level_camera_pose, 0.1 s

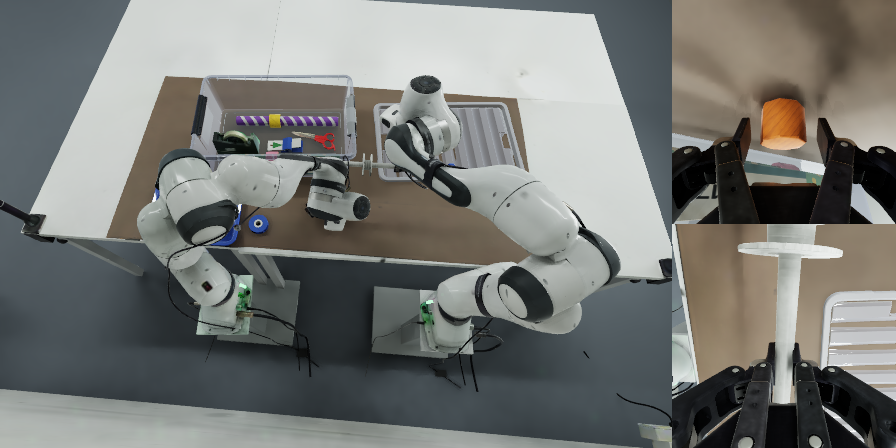R 208 920 593, -1 100 -1, 1 1 100, 17. L -68 1149 586, -45 77 45, -71 0 -70, 58. Camera 1171, 1 92 39, 100 -1 0
R552730398499600499501501600017 L483787396455577545429500430058

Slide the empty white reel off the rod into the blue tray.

R552730398500600499501501600000 L483776393462583540433505426059
